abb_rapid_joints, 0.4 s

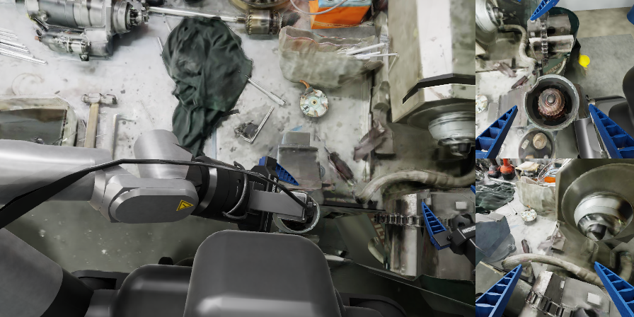R joints 51 -45 -71 -130 65 -65 50, 241 -418 222, 74 29 -60, 38 -92 3, 101. L joints 34 154 70 -136 -18 -17 -47, 192 -92 271, -7 -72 -69, -100 9 0, 100. Camera 148 -2 983, 19 1 -98, 8 -100 0
T_ROB_R: MoveAbsJ [51.1,-45.1,-70.8,-130.3,65.3,-64.6,50.1], vmax, fine, tool0;
T_ROB_R: g_MoveTo 101.0;
T_ROB_L: MoveAbsJ [34.5,153.9,69.9,-136.2,-18.5,-17.1,-46.6], vmax, fine, tool0;
T_ROB_L: g_MoveTo 100.4;

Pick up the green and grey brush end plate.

T_ROB_L: MoveAbsJ [33.0,148.9,70.8,-135.9,-17.9,-21.8,-46.7], vmax, fine, tool0;
T_ROB_L: g_MoveTo 100.8;
